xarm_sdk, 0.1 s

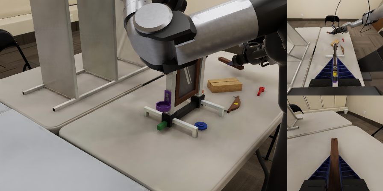R 464 -556 45, 85 -29 -45, -32 -95 0, 25. L 381 46 402, 0 -84 -55, -100 -1 2, 13. Camera -206 912 640, 58 -68 -45, -76 -65 0
right.set_servo_cartesian([464.3, -556.3, 44.9, 179.9, -63.5, -18.5])
right.set_gripper_position(205)
left.set_servo_cartesian([380.8, 46.2, 402.3, 178.0, -56.9, -87.8])
left.set_gripper_position(110)

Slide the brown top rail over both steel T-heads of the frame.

right.set_servo_cartesian([464.1, -551.7, 62.2, 179.7, -63.4, -17.6])
right.set_gripper_position(0)
left.set_servo_cartesian([380.8, 46.1, 402.3, 178.1, -57.0, -88.0])
